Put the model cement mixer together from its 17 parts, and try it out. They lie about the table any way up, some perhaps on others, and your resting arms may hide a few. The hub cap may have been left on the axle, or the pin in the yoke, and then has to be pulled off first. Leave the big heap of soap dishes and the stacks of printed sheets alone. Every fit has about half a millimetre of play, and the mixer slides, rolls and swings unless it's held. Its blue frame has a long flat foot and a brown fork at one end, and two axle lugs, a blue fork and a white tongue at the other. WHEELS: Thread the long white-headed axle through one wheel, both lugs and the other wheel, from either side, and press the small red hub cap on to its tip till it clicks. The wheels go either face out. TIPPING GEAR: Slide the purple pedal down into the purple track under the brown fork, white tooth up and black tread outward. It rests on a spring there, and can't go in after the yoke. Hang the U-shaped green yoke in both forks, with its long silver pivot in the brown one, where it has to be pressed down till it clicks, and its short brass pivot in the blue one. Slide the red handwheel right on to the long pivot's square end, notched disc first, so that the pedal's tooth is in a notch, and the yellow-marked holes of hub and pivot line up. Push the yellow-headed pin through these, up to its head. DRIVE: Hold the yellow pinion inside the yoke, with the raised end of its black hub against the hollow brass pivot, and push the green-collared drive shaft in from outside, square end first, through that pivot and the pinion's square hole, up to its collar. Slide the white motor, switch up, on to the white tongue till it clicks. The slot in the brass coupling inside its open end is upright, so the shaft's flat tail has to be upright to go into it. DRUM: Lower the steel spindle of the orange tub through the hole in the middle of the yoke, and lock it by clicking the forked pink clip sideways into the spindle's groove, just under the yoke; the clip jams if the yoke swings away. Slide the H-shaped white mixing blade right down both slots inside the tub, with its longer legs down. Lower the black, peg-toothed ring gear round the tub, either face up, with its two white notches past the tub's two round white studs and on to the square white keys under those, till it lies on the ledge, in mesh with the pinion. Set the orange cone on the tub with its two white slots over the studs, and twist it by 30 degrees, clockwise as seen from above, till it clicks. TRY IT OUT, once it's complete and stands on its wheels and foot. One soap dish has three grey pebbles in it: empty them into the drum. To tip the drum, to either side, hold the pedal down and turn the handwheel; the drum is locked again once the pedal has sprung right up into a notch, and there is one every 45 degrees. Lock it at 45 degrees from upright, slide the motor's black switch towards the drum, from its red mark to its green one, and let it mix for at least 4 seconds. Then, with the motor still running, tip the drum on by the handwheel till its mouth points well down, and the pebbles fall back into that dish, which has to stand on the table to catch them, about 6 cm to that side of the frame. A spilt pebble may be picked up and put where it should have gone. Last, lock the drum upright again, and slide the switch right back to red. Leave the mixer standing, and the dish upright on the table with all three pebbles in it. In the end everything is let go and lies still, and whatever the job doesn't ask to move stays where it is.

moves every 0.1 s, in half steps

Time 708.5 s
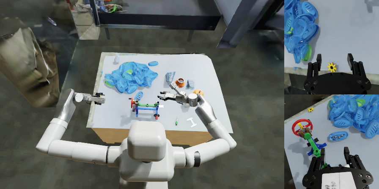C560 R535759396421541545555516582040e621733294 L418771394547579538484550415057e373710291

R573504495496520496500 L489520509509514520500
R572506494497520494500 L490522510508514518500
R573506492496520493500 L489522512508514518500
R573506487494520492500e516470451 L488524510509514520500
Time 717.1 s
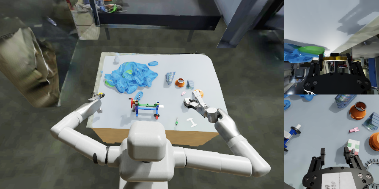C560 R587764381471562573591493542040e625696261 L402803424496571571401508487049e381717312

R516568457510512487492 L565464507504498481500
R511568456510512487494 L565464507504498479500
R504568452508514488500 L564464505502498480500
R496564449510512493500 L564462502502498480500
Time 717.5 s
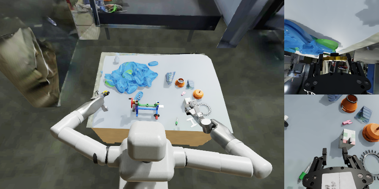C560 R589775374484556581593481532033e624693260 L415796425505570572404522485049e381717312

R493564446511512494500 L567460502502498480500
R496548461505508494500 L544472503502498486500
R483546459506508497500 L542472502500498486500
R482544458514512497500 L554466498498498482500
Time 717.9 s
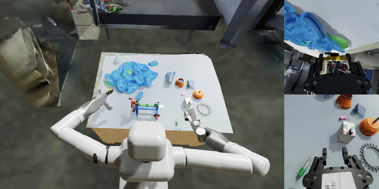C560 R588783367493549587594473523033e625696263 L425790425512569572407534483049e381716312

R471560443513512501500 L568456501501498479500e501508501
R480546457506508503500 L545470502502498486500e500510500
R478542460504510504500 L545476496500498486500
R476538458513514504500 L552470491497496480500
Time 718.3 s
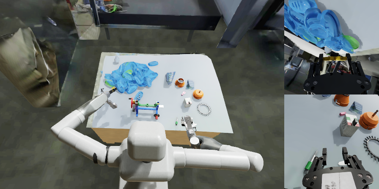C560 R584791359500540592595472512033e627705267 L435783424519567572413545481049e381717312

R463550446513514507500 L566458494499498477500
R475542460506510505500 L544470497500498486500
R475536468506510508500 L545472493497498486500
R476532470510514510500 L555464491497496480500
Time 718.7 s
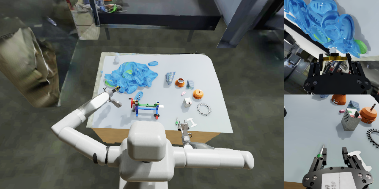C560 R579797352506532594597476502033e627719270 L445777423526565571420556478049e382717313

R468542461510516512500 L566456491497496477500
R477530472506510508500 L542472493497498486500
R480530478503510511500 L544472492497498486500
R484530482506514514500 L553468484495496479500
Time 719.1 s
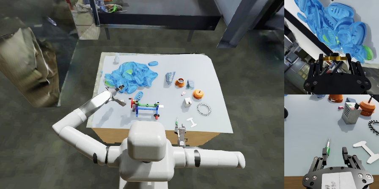C560 R574802348513527595598484491033e624733271 L455770421532564570429565474049e382717314

R477538478506516517500 L569460482494496475500
R478538482505518518500e469570468 L566464480492496476500
R483540489503518520500e468566458 L567466478491496475500e509516511
R488538489502518518500 L559470478491496478500e509518511
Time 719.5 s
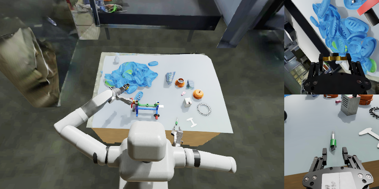C560 R570809345521526594598497479033e619745267 L468763417541561568442575467049e384718316

R494522492500510511500 L562478476488494478500
R498508496 L567482470487494476500
Re495502473 L560486471489498479500
R503502497e493504466 L559492470487498479500
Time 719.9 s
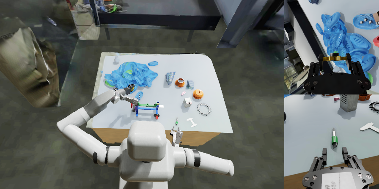C560 R569810345522526594597501477033e617749264 L479759411548560564456580458049e386720319

R505504494 L563496466484494476500
R501504496 L558498467487496479500
L557506466485498481500
Re491504469 L560514463484496479500
